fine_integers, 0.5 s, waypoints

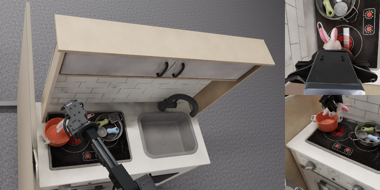R 325 34 96, 18 -26 -95, -97 10 -21, 27. Camera 14 249 889, 39 -47 -79, -26 -88 39
32467,3362,9597,20195,-23095,4957,2738

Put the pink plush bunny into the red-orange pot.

32314,5539,6830,20022,-22168,5453,0
